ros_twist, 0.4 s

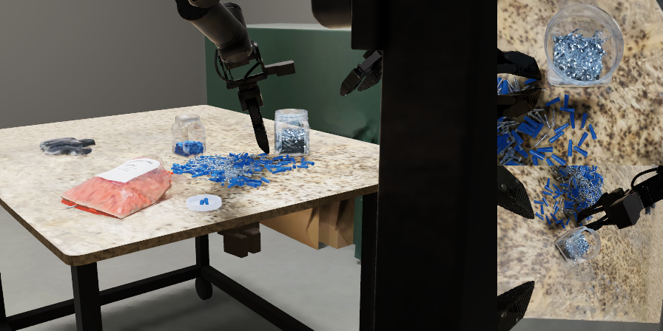R 263 -245 152, 60 23 -76, 35 -94 0, 95. L 404 -96 20, -9 -24 -97, -83 55 -6, 16. Camera -880 826 382, 80 -54 -25, -56 -83 -2

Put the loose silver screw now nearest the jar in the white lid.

right_twist: {linear: {x: 0.000, y: 0.000, z: 0.000}, angular: {x: 0.00, y: 0.00, z: 0.00}}
right_gripper: {position: 0.095}
left_twist: {linear: {x: 0.008, y: 0.006, z: 0.032}, angular: {x: -0.03, y: -0.01, z: 0.08}}
left_gripper: {position: 0.010}
